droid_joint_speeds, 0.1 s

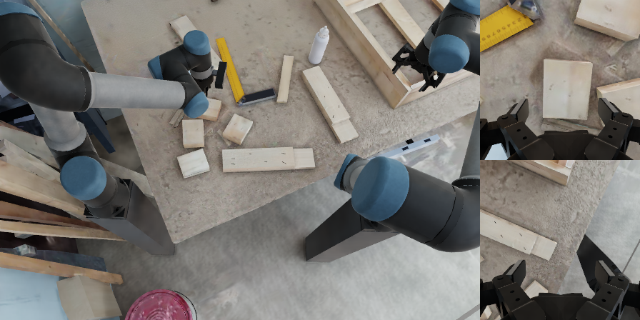R joints -204 -117 116 -89 -90 17, 325 -472 318, 0 1 -100, -66 -75 0, 85. L joints -235 -79 121 -133 -90 41, 383 163 88, 1 -1 -100, -99 10 -1, 85. Camera -309 20 1135, 39 0 -92, 5 -100 2

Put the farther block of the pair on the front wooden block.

[0.00, 0.00, 0.00, 0.00, 0.00, 0.00, 0.00, -0.01, -0.01, 0.01, -0.03, 0.00, 0.02, 0.00]
